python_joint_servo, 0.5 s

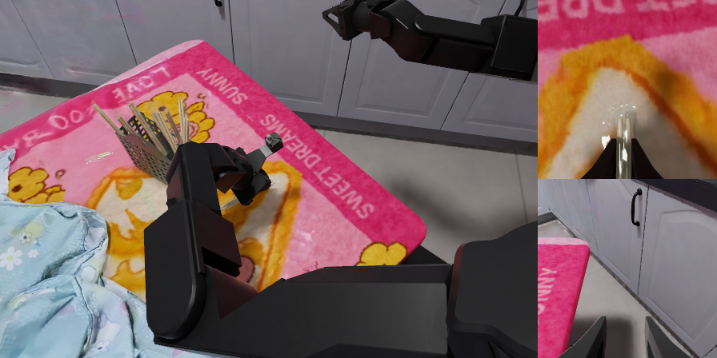R joints -29 42 39 -102 -42 -45 33, 547 -318 211, 92 -13 -37, -14 -99 0, 25. L joints 51 -20 -65 60 23 -69 -22, 436 34 34, -15 -57 -81, -96 29 -2, 9. Camera 114 388 739, 38 -43 -82, -75 -66 0
right.servo_j([-0.504, 0.733, 0.674, -1.785, -0.727, -0.783, 0.583])
right.gripper.move(0.025)
left.servo_j([0.898, -0.349, -1.132, 1.052, 0.410, -1.199, -0.386])
left.gripper.move(0.009)

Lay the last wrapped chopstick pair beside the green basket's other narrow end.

right.gripper.move(0.026)
left.servo_j([0.885, -0.323, -1.151, 1.026, 0.374, -1.202, -0.362])
left.gripper.move(0.026)
